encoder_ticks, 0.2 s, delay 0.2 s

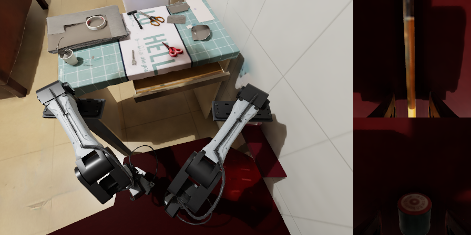R joints 143 188 99 -2 0 17, -274 -107 22, 1 -1 -100, 81 59 0, 58. L joints -141 188 81 22 -2 -23, -222 124 18, -4 -9 -100, -89 46 0, 33. Camera -284 -77 957, 43 1 -90, 2 -100 0
3679,4189,3172,2030,2048,2245,58,440,4184,2966,2297,2020,1781,33

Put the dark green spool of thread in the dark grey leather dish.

3677,4198,3184,2033,2048,2243,57,444,4196,2987,2287,2021,1782,33
